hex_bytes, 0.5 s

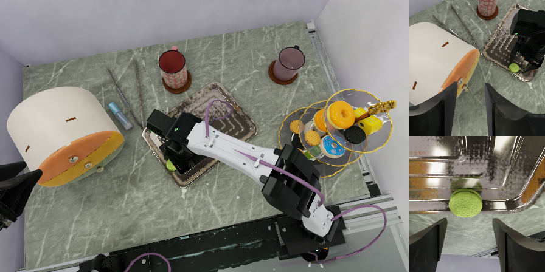R -97 716 102, -12 99 -11, 62 -1 -79, 58. L -306 386 42, 32 42 85, 93 0 -36, 34. Camera 761, 0 97 26, 100 0 0

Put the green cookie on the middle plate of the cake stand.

81E7FD8D68097FC7FD53D80080080080080080099F
